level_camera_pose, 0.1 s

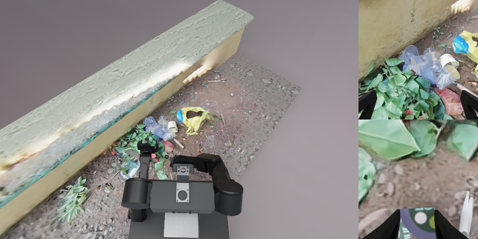R -25 1540 533, -37 92 15, 38 0 93, 40. L -193 1271 609, 1 38 92, 100 4 -3, 99. Camera 1596, 2 85 53, 100 -2 0
R494885383463592515538500593040 L452818402501538592600504497099

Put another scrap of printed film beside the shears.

R490891379465593513536501593035
